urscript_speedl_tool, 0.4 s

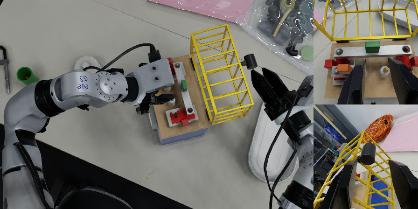R 207 718 253, -49 8 87, 69 64 33, 39. L 30 760 234, 76 62 18, 24 0 -97, 28. Camera 940, 0 97 26, 100 0 0

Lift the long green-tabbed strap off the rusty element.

speedl(in_tool([0.000, 0.000, 0.000, 0.00, 0.00, 0.00]), a=5) # right
rq_move(131) # right
speedl(in_tool([-0.001, 0.000, 0.002, 0.00, 0.00, 0.00]), a=5) # left
rq_move(165) # left
